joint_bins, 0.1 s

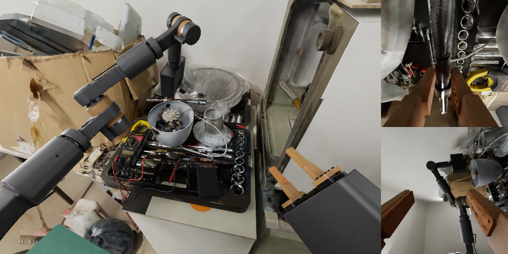R joints 5 78 120 129 -62 -94 49, 374 -36 232, 61 77 18, -5 26 -96, 49. L joints -14 89 -27 -40 -58 114 51, 662 357 111, 4 22 -98, -99 -13 -7, 14. Base. Head 24 44. Camera 140 23 506, 66 34 -67, 39 -92 -7

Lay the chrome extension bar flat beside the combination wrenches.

128 128 128 128 128 128 128 177 130 127 123 129 137 128 135 0 128 128 128 128 128
